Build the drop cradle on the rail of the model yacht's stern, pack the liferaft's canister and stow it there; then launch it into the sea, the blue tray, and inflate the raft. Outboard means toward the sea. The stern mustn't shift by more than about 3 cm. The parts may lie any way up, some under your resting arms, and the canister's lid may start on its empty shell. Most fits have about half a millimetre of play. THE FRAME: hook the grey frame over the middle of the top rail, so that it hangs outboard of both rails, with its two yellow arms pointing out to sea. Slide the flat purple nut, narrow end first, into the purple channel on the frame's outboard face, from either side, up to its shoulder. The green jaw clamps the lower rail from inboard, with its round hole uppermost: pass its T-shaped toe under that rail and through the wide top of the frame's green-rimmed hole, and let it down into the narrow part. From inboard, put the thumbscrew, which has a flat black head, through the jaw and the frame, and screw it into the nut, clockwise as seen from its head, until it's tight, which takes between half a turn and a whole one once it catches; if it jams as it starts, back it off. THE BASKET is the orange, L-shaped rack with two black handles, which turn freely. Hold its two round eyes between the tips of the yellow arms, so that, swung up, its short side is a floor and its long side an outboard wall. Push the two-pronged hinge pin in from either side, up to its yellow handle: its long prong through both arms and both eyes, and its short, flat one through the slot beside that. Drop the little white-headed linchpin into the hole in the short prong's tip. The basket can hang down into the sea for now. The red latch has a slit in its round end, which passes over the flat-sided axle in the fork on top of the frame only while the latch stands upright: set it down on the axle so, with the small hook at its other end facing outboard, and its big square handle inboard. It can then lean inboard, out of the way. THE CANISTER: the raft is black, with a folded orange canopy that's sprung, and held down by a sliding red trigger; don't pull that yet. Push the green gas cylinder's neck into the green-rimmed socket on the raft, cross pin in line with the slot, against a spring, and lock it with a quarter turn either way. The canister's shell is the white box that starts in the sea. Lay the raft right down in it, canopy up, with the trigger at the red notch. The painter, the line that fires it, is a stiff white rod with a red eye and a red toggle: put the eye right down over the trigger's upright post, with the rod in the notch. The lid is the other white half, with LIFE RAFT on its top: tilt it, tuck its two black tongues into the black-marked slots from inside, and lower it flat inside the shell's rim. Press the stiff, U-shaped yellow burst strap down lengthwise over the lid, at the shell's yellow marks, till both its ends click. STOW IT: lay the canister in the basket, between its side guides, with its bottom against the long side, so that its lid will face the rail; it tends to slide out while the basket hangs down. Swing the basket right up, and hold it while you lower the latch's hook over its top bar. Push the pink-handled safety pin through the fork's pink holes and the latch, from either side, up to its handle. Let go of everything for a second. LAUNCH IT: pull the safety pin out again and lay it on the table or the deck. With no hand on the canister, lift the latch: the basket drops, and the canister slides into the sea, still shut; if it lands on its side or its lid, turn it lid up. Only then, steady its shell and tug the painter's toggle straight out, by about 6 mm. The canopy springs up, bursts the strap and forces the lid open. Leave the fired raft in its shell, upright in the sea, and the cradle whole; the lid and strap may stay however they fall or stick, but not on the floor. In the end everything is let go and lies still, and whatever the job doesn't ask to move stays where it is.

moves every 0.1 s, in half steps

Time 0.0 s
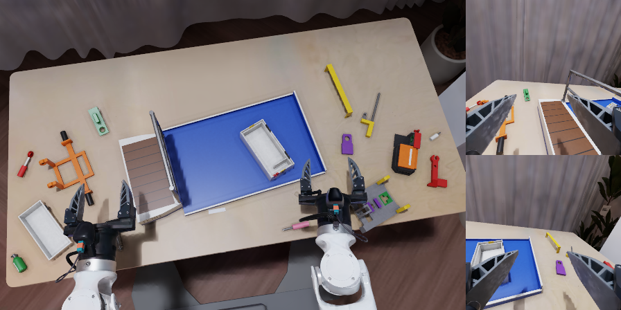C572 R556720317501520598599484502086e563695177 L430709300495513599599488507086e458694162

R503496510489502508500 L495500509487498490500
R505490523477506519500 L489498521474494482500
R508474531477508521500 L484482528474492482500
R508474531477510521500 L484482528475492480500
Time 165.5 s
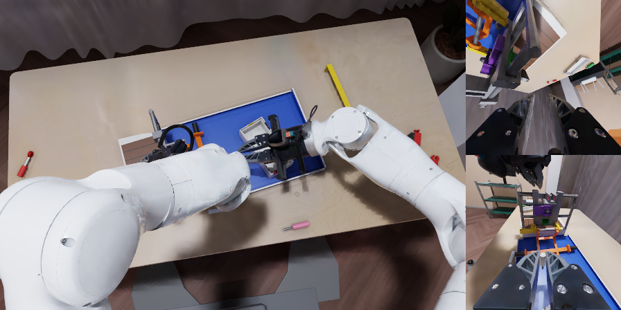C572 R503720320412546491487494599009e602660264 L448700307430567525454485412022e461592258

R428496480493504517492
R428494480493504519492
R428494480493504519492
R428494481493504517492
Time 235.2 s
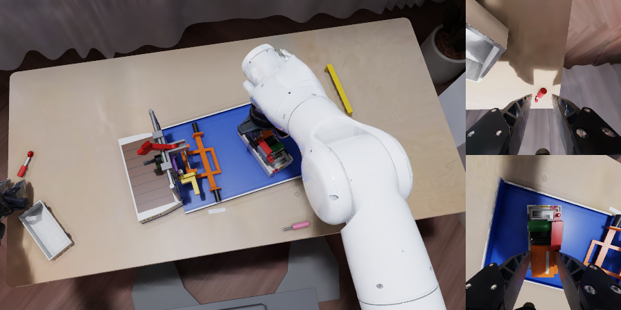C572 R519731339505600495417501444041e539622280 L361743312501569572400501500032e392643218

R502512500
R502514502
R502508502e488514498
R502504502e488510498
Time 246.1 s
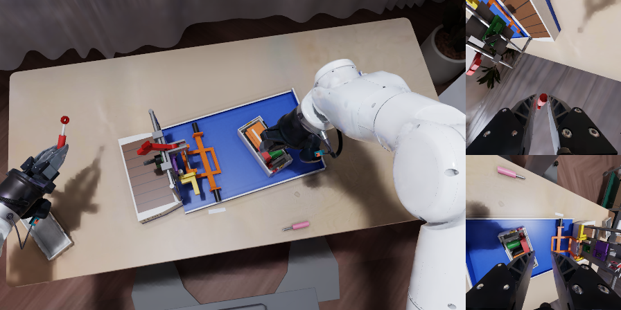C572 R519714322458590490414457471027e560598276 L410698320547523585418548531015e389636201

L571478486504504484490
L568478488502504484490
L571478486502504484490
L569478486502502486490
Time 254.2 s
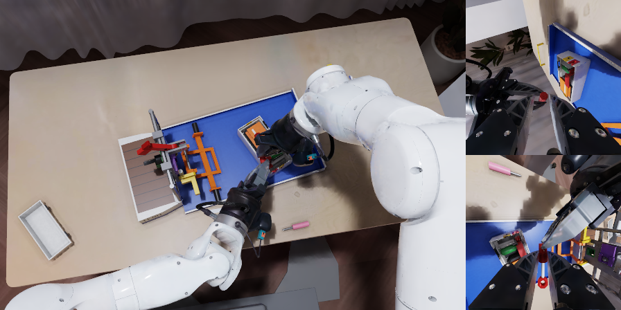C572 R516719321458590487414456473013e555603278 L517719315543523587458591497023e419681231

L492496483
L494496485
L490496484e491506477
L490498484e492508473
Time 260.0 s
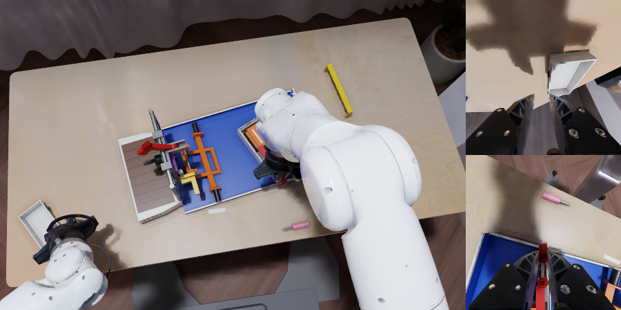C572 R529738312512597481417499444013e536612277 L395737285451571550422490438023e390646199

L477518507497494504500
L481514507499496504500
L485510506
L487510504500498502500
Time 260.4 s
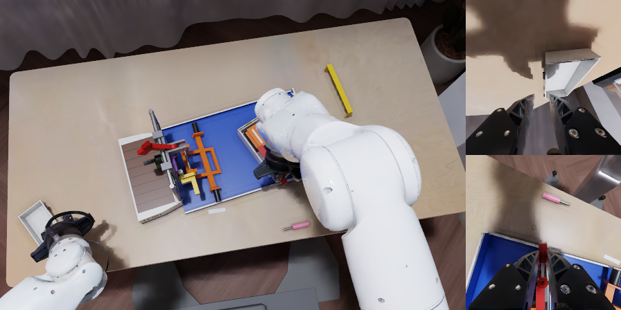C572 R529738312512597481417499444013e536612277 L391740286448570549424488436023e391649200

L487510504498498502500
L489510505498498502500
L487508506500496502500
L491504505
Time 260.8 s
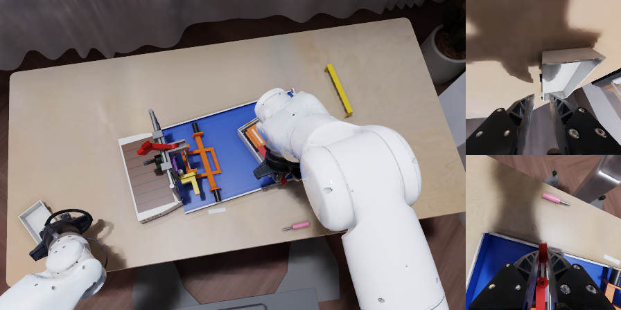C572 R529738312512597481417499444013e536612277 L389741286446570547425486435023e391651201

L495500503
hold
hold
hold
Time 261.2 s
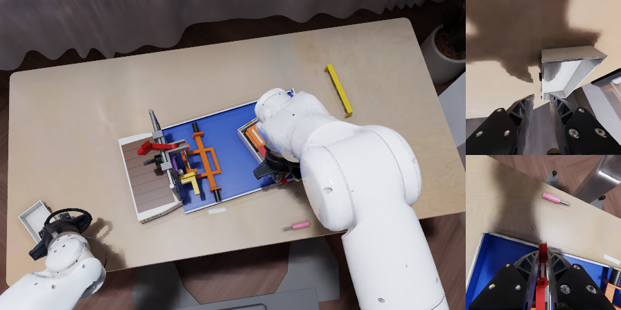C572 R529738312512597481417499444013e536612277 L389741287446570547426486435023e391651201

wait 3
R500502500500500498490
R500504502
R498506502
R500506500
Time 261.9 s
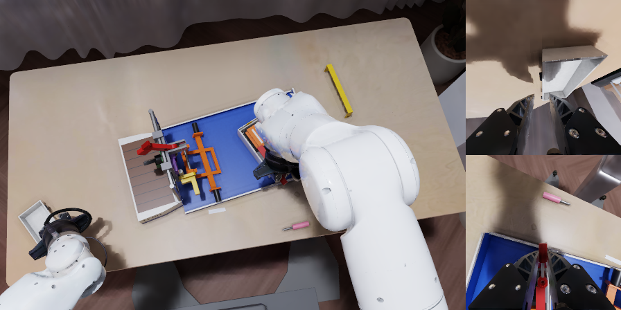C572 R529738312513597481417500444013e536612277 L389741287446570547426486435023e391651201

R500506500
R500506502
R500504502
R502504502
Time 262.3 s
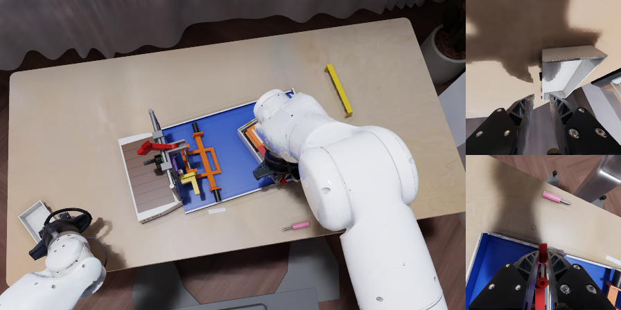C572 R529739312513597481417500444013e536613278 L389741287446570547426486435023e391651201

R502504502
R500504502
hold
R500504502
R500504502
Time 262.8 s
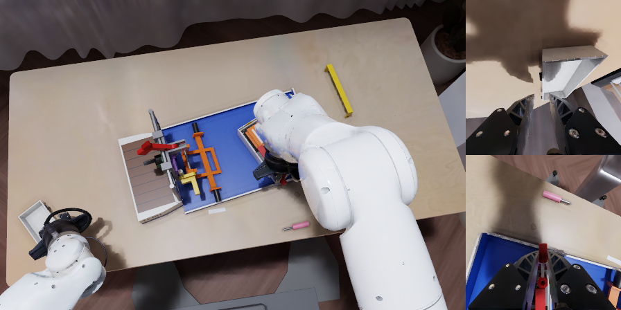C572 R529739312513597481417500444013e536613278 L389741287446570547426486435023e391651201

R500504500
R500506500
R500506500e507506505
R500508500
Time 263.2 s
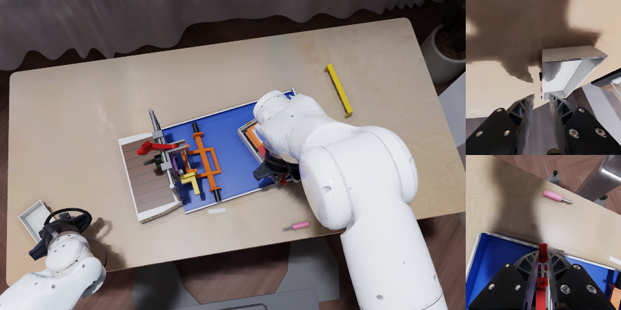C572 R530740312513597481417500444013e537614278 L389741287446570547426486435023e391651201

R498504502
hold
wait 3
R500502500
R500502500500498500490
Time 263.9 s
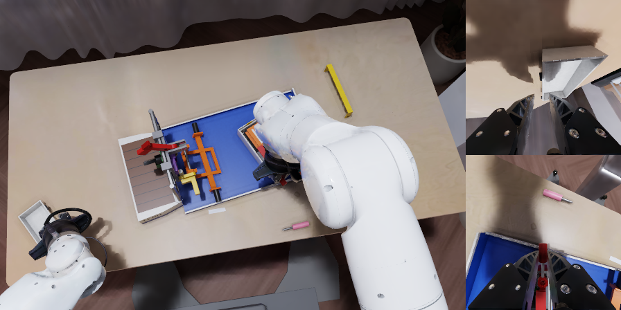C572 R530741312513597481417500444013e537615278 L389741287446570547426486435023e391651201

R500506500
R498510500
R500512500
R500510500
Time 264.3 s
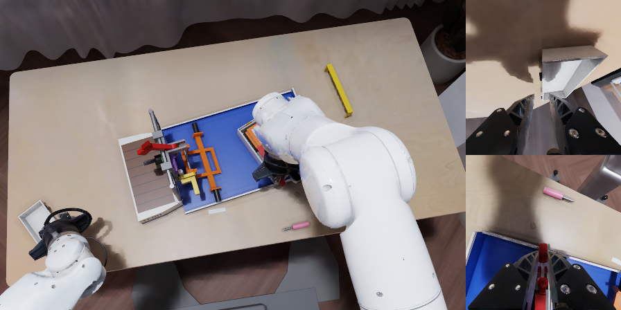C572 R529742312513597481417500444013e537616279 L389741287446570547426486435023e391651201

R502504500
hold
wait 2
R502502500500500500514
R502502500500500500509
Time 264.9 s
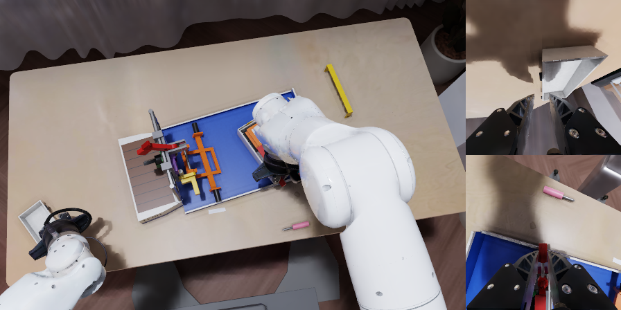C572 R529743312513597481417500444019e537616279 L389741287446570547426486435023e391651201

R502500500500500500506
hold
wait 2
R500484502
R498470502
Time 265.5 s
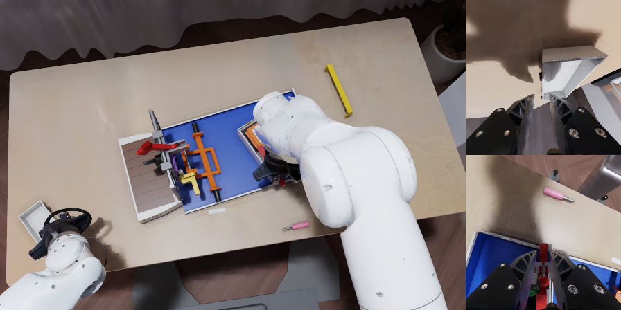C572 R530741312513597481417500444022e537615279 L389741287446570547426486435023e391651201

R497462504
R496462501
R496478499
R496492497
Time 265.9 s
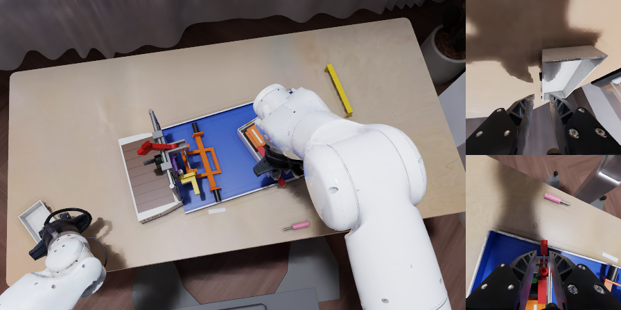C572 R529735313513597481417500444022e537611277 L389741287446570547426486434023e391651201

R499500496
hold
hold
L493510507
L486516510
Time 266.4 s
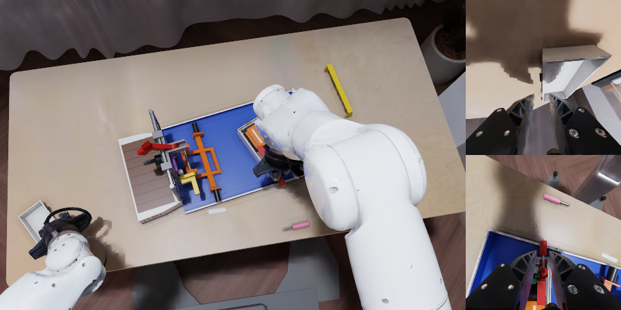C572 R529735313513597481417500444022e537611277 L388742288446570547426486434023e391652201

L486516510
L489512508
L493512509
L491510509
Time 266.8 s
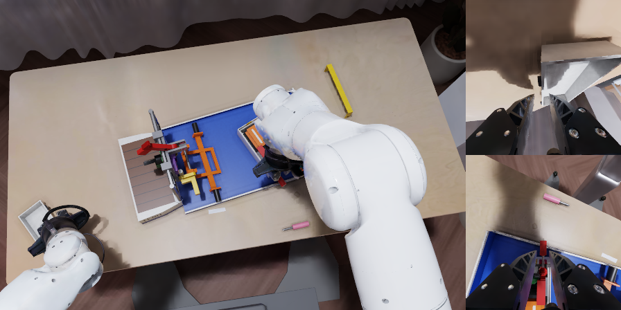C572 R529735313513597481417500444022e537611277 L386745289446570547426486434023e392653202

L493510509
L493508507
L495506505
L495506503
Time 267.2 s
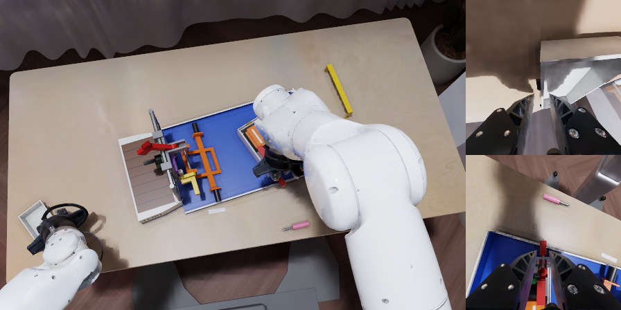C572 R529735313513597481417500444022e537611277 L384747290445570547426486434023e392654203

L497504504500502500477
L500500502500502500477
L500500502500500500490
L500500500
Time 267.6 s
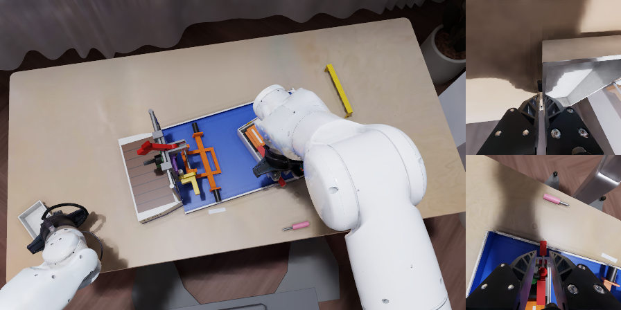C572 R529735313513597481417500444022e537611277 L384747291446570547426486434002e392654203

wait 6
L500484500
L500470500
L499460504
L501460504
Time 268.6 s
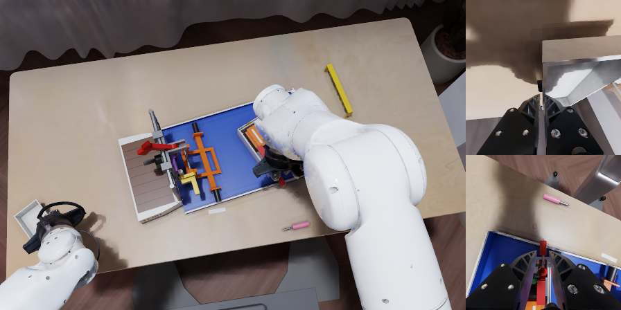C572 R529735313513597481417500444022e537611277 L384742290446570546426486434002e392652202

L502474502
L502490502
hold
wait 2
R483492491504496513500 L518492499494494489498
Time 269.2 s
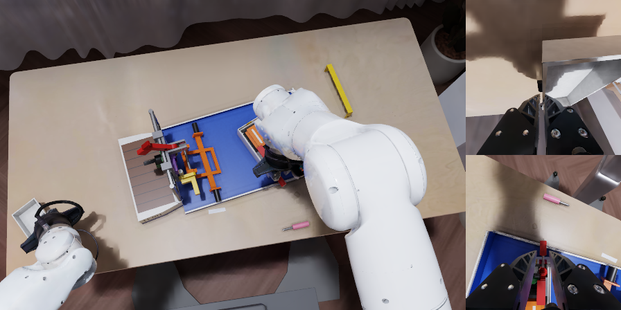C572 R529735313513597481417500444022e537611277 L384740290446570547426486434002e391650201

R468486483510494528500 L539484496489488478498
R463480474514492532500 L552472503490484474498
R464478473514492532500 L557474500488484472498
R462478470511492534500 L560472503488484472498
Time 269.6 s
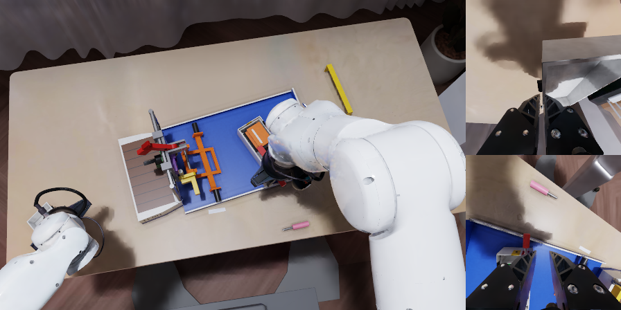C572 R522732309492599491422488438022e543601275 L394737288455583533432492427002e391649203

R464478473513492534500 L557472500486484472498
R464478473513492534500 L558474502486484470498
R462478470511492534500 L556474502488482472498
R462480472511492534500 L554474502488482472498
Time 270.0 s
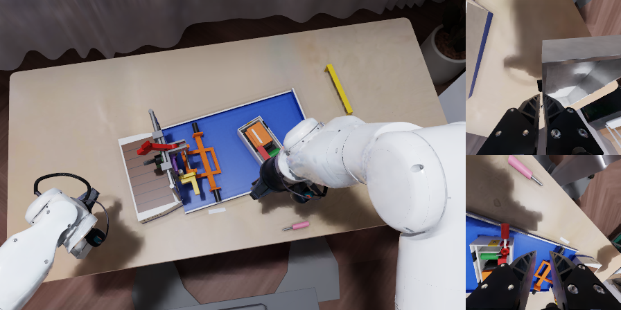C572 R512727304465594500433475430022e553596274 L408732287474595516442498419002e392651208

R462480472514492532500e552498503 L555474500486482472498
R464480473514492532540e552504505 L551474499486482472498
R462478472513492534540 L552476502486482472498
R462480472511492534538 L553476500486482472498
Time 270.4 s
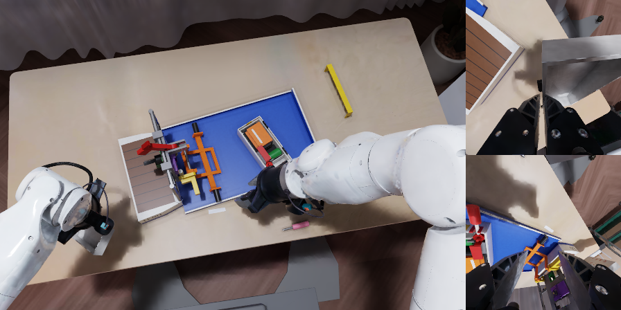C572 R504722299443582507445468423059e561597275 L420727285494600503452499412002e393652212

R464484471511492534519 L555476500486482472498
R464484473511492534508 L553476500486480472498e503488525
R464484471511492534500 L555476500486480472498e501484522
R464484473512492532500 L549476499486482474498
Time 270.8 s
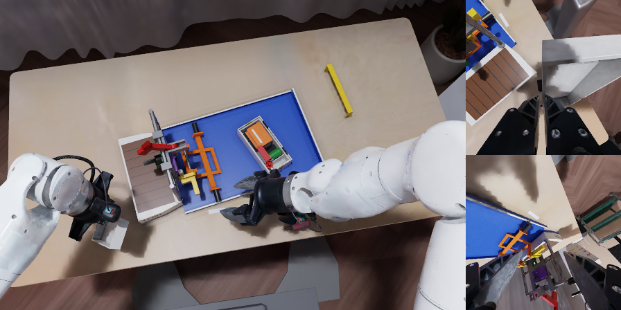C572 R496718294424564510459464416073e567603277 L432722284515598492464498407002e394651217

R464484471512492532500 L553478498486482472498
R464484471511492534500 L553478498486482472498
R464484471511492534500 L553478496484482471498e502490514
R463484474514492532500 L555480494484482471498e500486512
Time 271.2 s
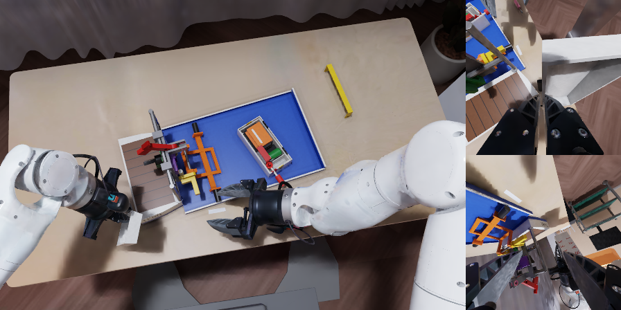C572 R488713288410542510474464410073e569612281 L444717283538591484475494403002e395652219

R463484476514492532500e529566512 L551478497486480474498
R463486476514492532500e535574511 L551478497484480473498
R464482483513494534500 L555480498484482471498
R465482479513492534500 L555480496484482469498
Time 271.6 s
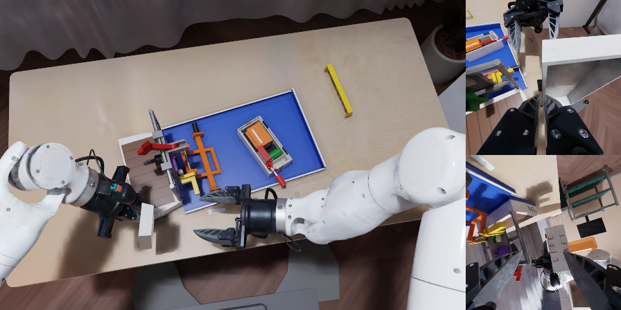C572 R481709284403521507486469406073e572623283 L454712282556581481485487402003e395652220

R465486477512492532500e531580498 L551482495486482474498e500496500
R479494489505496519500 L531492498490488484498e498488502
R482492495505500519500 L506500499497496495498
R477488489509496522500e528564488
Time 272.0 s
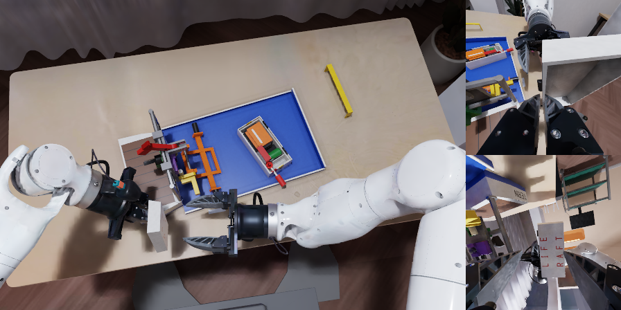C572 R475706279400501502498475403073e577637282 L462710281567572481491482402003e395651220

R477490489507498521500
R488496500505500511500
R490498499503500508500 Le497484506
R489496494505498511500e520542485 Le497482506
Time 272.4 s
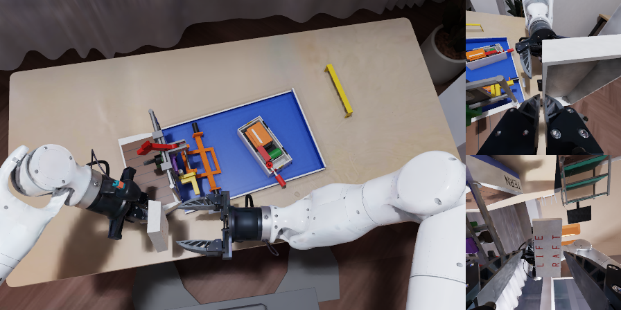C572 R471704277400492500502479402073e580646280 L462710282567572481491482402003e394650220

R489496492505498511500e523546483
R492496499503500510500
R490494497503498510500
R489496494505498511500e508538485
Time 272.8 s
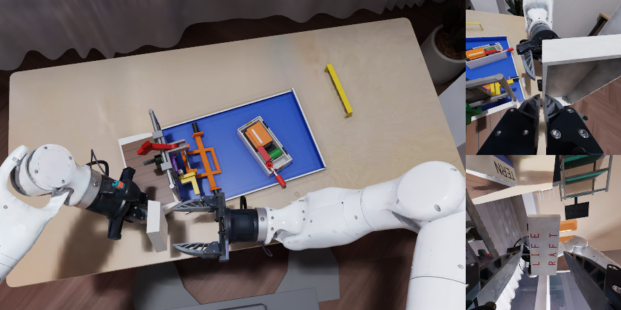C572 R469703276401484497506482402073e582652278 L461710281567572481491482402003e394649220

R491498495503498507500e517540480
Le497486506
R501500504 Le499486506
hold
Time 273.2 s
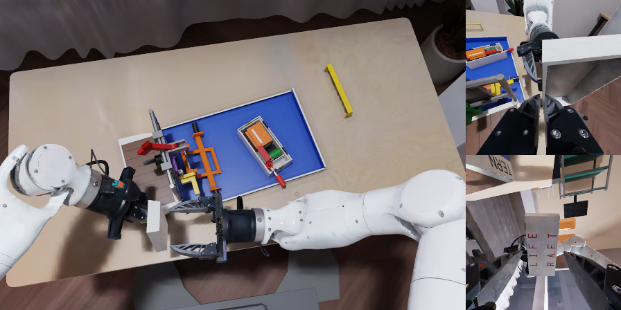C572 R469702275402482497506483402073e584656276 L461710282567572481491482402003e394647221

hold
hold
hold
hold
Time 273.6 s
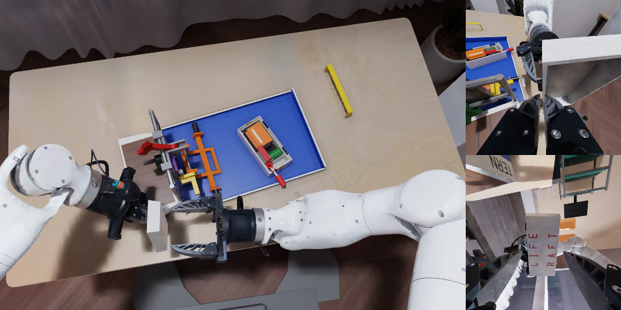C572 R469702276402482497506483402073e584656276 L461710281567572481491482402003e394647221

hold
hold
hold
R490498501
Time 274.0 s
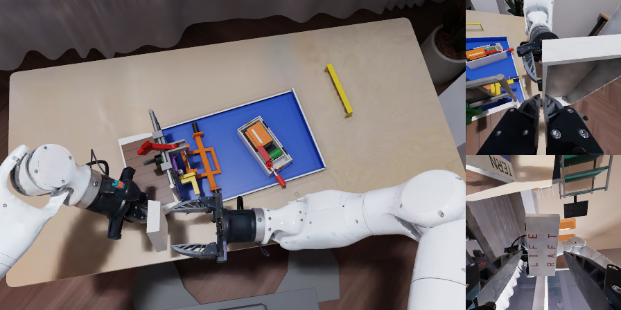C572 R469703276402482497506483402073e584657276 L461710282567572481492482402003e394647221

R482496501500498500500
R480494501e506520489
R482496499e514528484
R488496502
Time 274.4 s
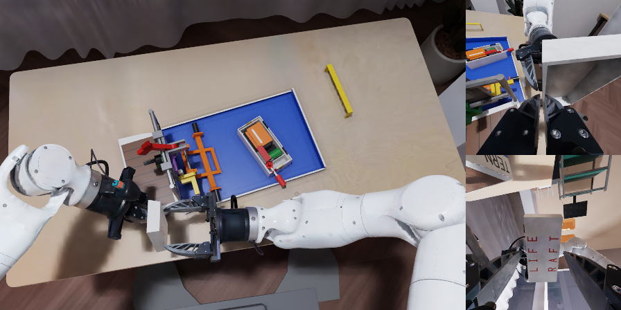C572 R465702276402482496507483402073e585660274 L461710282567572481492482402003e394647221

R486494500
R486496500
R488496498e512524484
R490498499e517530478
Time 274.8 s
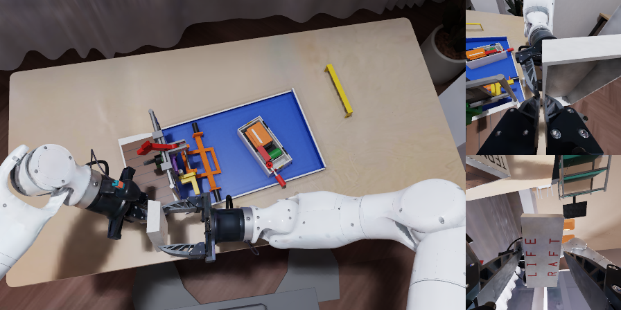C572 R463702275402483495508483402073e585662273 L461710282567572481492482402003e394647221

R497496504500502502460
R498498502502500500460
R500498500502500500460
R500498500500500500460
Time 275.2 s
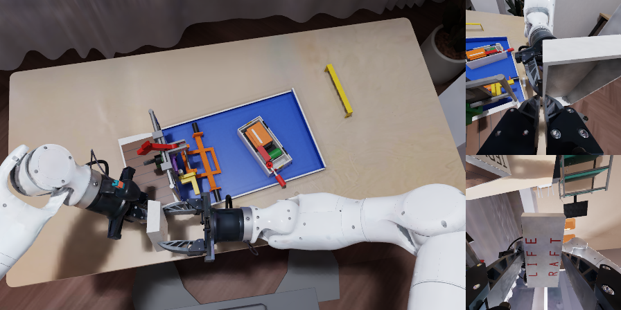C572 R463701276402482496507483402061e586664272 L461710282567572481492482402002e394647221

R500498500500500500460
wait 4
L500500500500500500514
L500500500500500500509
L500500500500500500505
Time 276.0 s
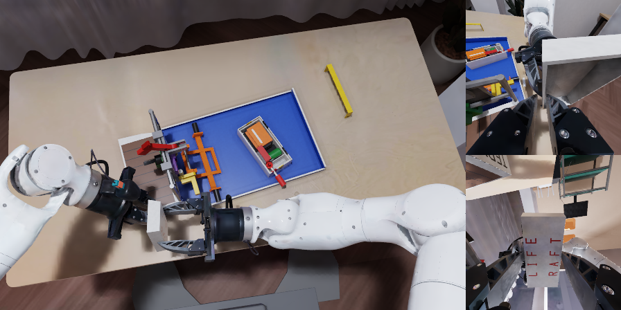C572 R463701276402482496507483402061e586664272 L461710282567572481492482402012e394647221

hold
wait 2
L485484504
L471470508
L465462515
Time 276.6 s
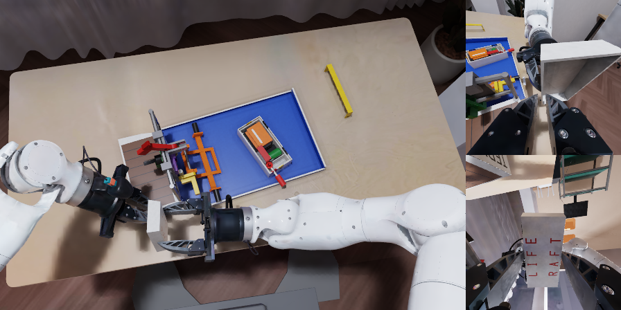C572 R463701276402482496507483402061e586664272 L458706282567572481491482402011e394646220

L466462513
L480476509
L493492507
hold
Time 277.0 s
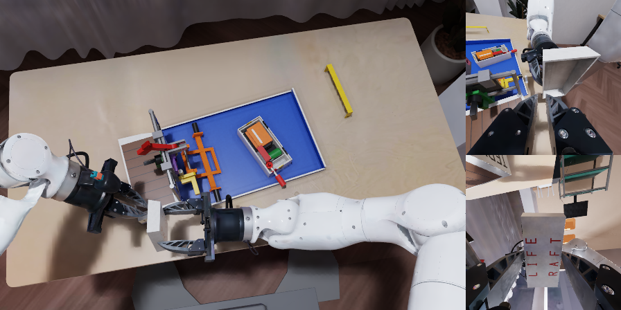C572 R463701276402482496507483402061e587663271 L454703284567572481492482402011e393645220

hold
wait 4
R519494507495502491490
R539486512491506480490
R554494530488510474490
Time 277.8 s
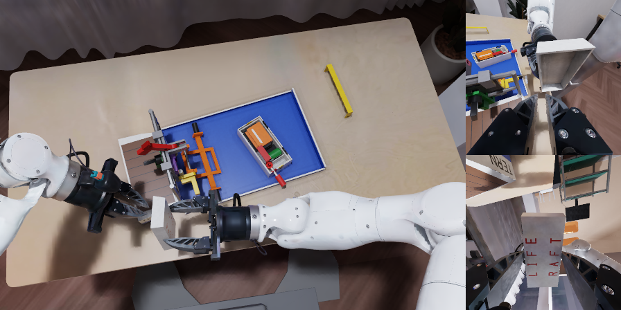C572 R467700278400491499503478402061e593658271 L454703284567572481492482402011e393645220

R557502541484512471490e570452476
R556512548484512469490e560456474
R553510552484512471490
R549512554484512469490
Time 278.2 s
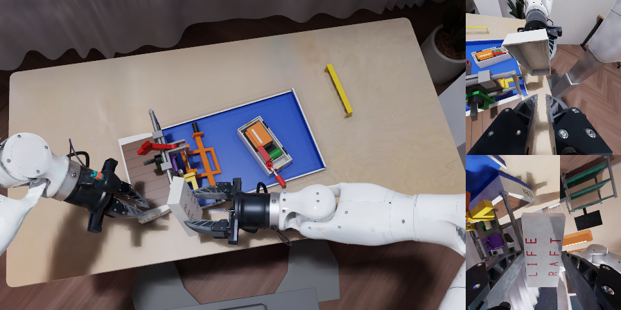C572 R478703287401514507489467406061e603649267 L454703284567572481492482402011e393645220

R549516552484512469490
R549516552486512472490
R549520554486512472490
R547520553484510469490
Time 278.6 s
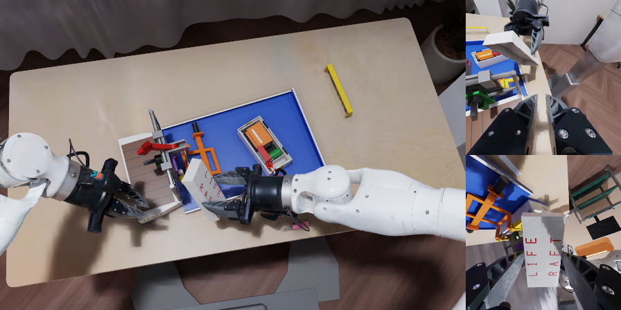C572 R487707297407536511474461412061e608642264 L454703284567572481492482402011e393645220

R547518555484510469490
R548518559486512472490e509482493
R548520559488512472490e505486497
R548518559486514472490
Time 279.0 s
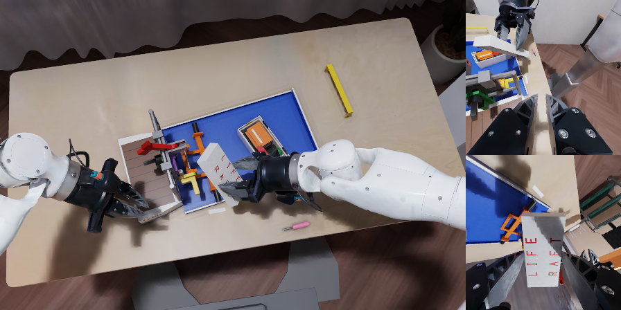C572 R497712308419557513458458419061e609638264 L454703284567572481492482402011e393645220

R546518557486512470490
R542518557486510470490
R542520559486512472490
R544520557486512472490
